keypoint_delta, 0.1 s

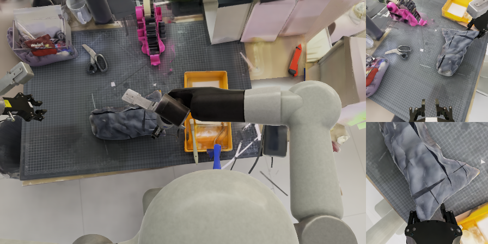R -83 994 246, -22 97 7, 51 6 86, 50. L -447 871 280, 36 90 24, 55 0 -84, 24. Camera 1066, 0 97 26, 100 0 0

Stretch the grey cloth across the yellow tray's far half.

R500485501514501529474498461 L500500500503500496498500504
